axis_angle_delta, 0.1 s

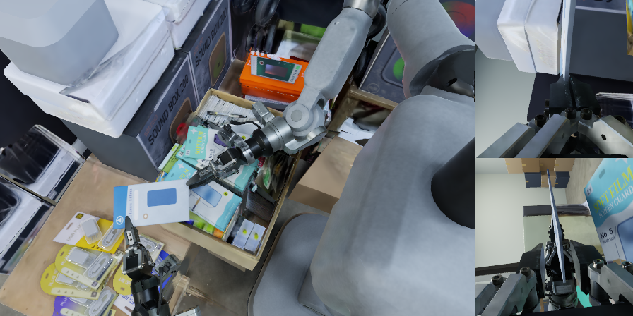R 371 48 334, 53 85 -9, 1 -12 -99, 27. L 456 176 315, 73 -67 13, 4 -14 -99, 3. Camera 173 213 955, 20 -39 -90, -89 -46 0

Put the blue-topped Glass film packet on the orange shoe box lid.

right position: 0.7 0.6 -0.1; rotation: 0.46 0.22 -0.86 0.4; gripper: 2.8
left position: 0.0 -0.1 0.0; rotation: -0.26 -0.18 -0.95 0.1; gripper: 0.0
